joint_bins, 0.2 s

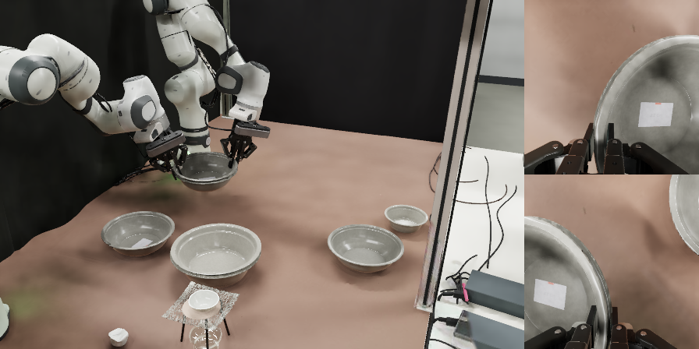R joints 73 27 8 -104 -23 144 139, 137 169 146, 20 22 -96, -66 -69 -29, 16. L joints -8 -20 -23 -159 -33 132 38, 275 314 145, -20 -21 -96, -66 -69 29, 16. Camera 984 -1109 860, -35 83 -43, 92 39 0

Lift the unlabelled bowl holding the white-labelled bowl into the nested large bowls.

118 116 130 111 132 136 111 1 128 136 124 137 127 132 115 0
